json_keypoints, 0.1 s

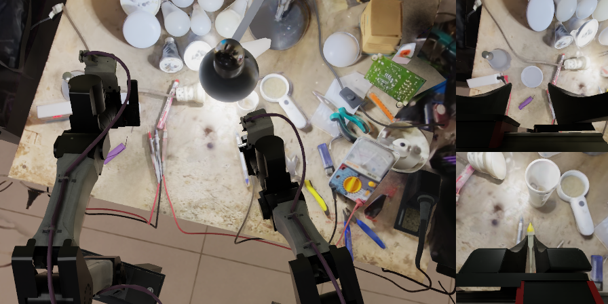R 383 14 28, 63 45 -63, 58 -81 0, 13. L 366 335 119, 68 19 -71, 26 -96 0, 86. Camera 122 0 1154, 20 6 -98, 29 -96 0
{"right": {"points": [307.4, -40.3, 103.5, 373.1, 27.5, 27.7, 392.4, 0.7, 27.6]}, "left": {"points": [284.3, 312.1, 203.4, 380.4, 283.2, 118.7, 352.3, 385.8, 118.6]}}

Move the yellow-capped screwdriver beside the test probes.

{"right": {"points": [307.2, -38.4, 128.7, 375.3, 26.1, 52.8, 389.9, 5.9, 52.8]}, "left": {"points": [284.2, 312.2, 203.3, 380.4, 283.0, 118.7, 352.3, 386.0, 118.7]}}
